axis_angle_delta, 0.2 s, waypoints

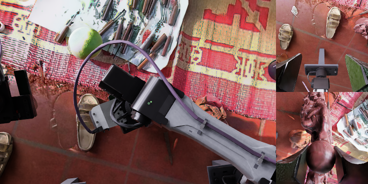R 249 -5 398, 1 24 -97, 96 28 7, 49. L 273 288 508, 39 0 -92, -1 -100 0, 86. Camera 179 11 1090, 15 -2 -99, -12 -99 0

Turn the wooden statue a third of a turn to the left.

right position: 0.2 0.2 0.3; rotation: 0.65 -0.76 0.08 1.3; gripper: 1.0
left position: 0.0 -0.1 0.1; rotation: -0.75 0.64 0.17 0.6; gripper: 8.7
